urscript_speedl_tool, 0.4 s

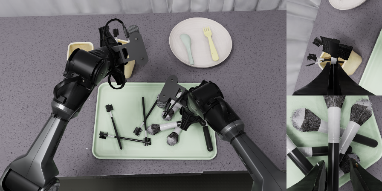R 128 774 381, 1 94 35, 46 -31 83, 30. L -63 636 473, 24 69 69, 29 63 -72, 4. Camera 857, -1 88 47, 100 1 0

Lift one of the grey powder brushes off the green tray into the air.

speedl(in_tool([0.000, 0.001, -0.003, -0.01, 0.00, -0.03]), a=5) # right
rq_move(180) # right
speedl(in_tool([-0.022, -0.095, 0.051, 0.06, 0.18, -1.12]), a=5) # left
rq_move(255) # left
